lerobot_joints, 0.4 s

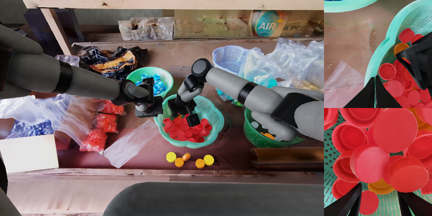R joints -42 11 -44 -72 -94 -71 -45, 536 -8 29, 15 7 -99, -42 91 0, 47. L joints -76 38 -101 -92 123 5 18, 501 87 86, 46 -31 -83, -11 -95 30, 1. Torso joints 612. Base. Camera 62 58 565, 69 1 -72, 2 -100 0
{"right_j1.pos": -42.3, "right_j2.pos": 10.7, "right_j3.pos": -44.2, "right_j4.pos": -72.0, "right_j5.pos": -94.2, "right_j6.pos": -71.4, "right_j7.pos": -44.7, "right_grip.pos": 52, "left_j1.pos": -76.2, "left_j2.pos": 37.8, "left_j3.pos": -101.0, "left_j4.pos": -91.5, "left_j5.pos": 123.5, "left_j6.pos": 5.1, "left_j7.pos": 17.6, "left_grip.pos": 1, "t1.pos": 612.1, "forward.pos": 0.0, "left.pos": 0.0, "turn_left.pos": 0.0}

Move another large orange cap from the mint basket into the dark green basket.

{"right_j1.pos": -42.9, "right_j2.pos": 9.9, "right_j3.pos": -46.1, "right_j4.pos": -69.2, "right_j5.pos": -96.8, "right_j6.pos": -69.4, "right_j7.pos": -40.7, "right_grip.pos": 53, "left_j1.pos": -76.2, "left_j2.pos": 37.8, "left_j3.pos": -101.0, "left_j4.pos": -91.5, "left_j5.pos": 123.5, "left_j6.pos": 5.1, "left_j7.pos": 17.6, "left_grip.pos": 0, "t1.pos": 612.1, "forward.pos": 0.0, "left.pos": 0.0, "turn_left.pos": 0.0}
